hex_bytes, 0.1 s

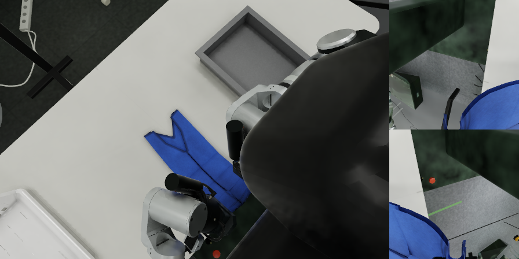R 163 740 23, 16 86 -49, 65 -47 -60, 12. L 81 739 -62, 50 85 -12, -66 47 59, 12. Camera 922, 0 97 24, 100 0 0

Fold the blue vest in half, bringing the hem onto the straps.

7FA9117F575A81381EFFF7FD6E88088AC8017BBFFF
